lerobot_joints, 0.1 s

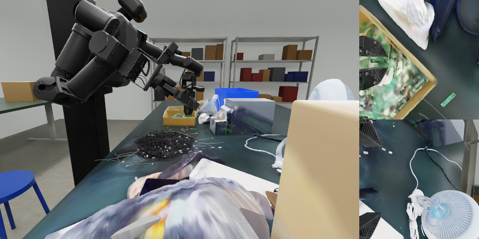R joints 25 -12 -30 -155 -2 70 42, 380 -328 214, 79 22 -57, 27 -96 1, 108. L joints -76 58 -90 -107 95 78 20, 350 279 65, 0 0 -100, -71 -70 0, 21. Camera 352 -943 323, -5 97 -24, 100 5 0
{"right_j1.pos": 24.8, "right_j2.pos": -11.8, "right_j3.pos": -30.4, "right_j4.pos": -154.5, "right_j5.pos": -2.1, "right_j6.pos": 70.1, "right_j7.pos": 42.0, "right_grip.pos": 100, "left_j1.pos": -76.0, "left_j2.pos": 57.9, "left_j3.pos": -90.3, "left_j4.pos": -106.6, "left_j5.pos": 95.3, "left_j6.pos": 78.0, "left_j7.pos": 19.9, "left_grip.pos": 19}

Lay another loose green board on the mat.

{"right_j1.pos": 24.8, "right_j2.pos": -11.8, "right_j3.pos": -30.4, "right_j4.pos": -154.5, "right_j5.pos": -2.1, "right_j6.pos": 70.1, "right_j7.pos": 42.0, "right_grip.pos": 100, "left_j1.pos": -76.0, "left_j2.pos": 57.9, "left_j3.pos": -90.8, "left_j4.pos": -106.6, "left_j5.pos": 92.7, "left_j6.pos": 77.7, "left_j7.pos": 17.4, "left_grip.pos": 20}
